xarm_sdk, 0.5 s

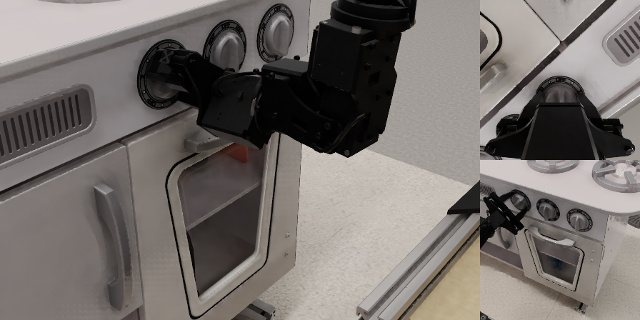R 309 128 326, 100 -1 -9, 7 73 68, 38. Camera -29 448 510, 56 -66 -49, -76 -65 0
arm.set_servo_cartesian([309.0, 128.2, 325.9, 97.7, 46.7, 95.1])
arm.set_gripper_position(575)

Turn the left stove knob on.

arm.set_servo_cartesian([308.9, 128.2, 325.9, 97.7, 49.9, 95.4])
arm.set_gripper_position(521)
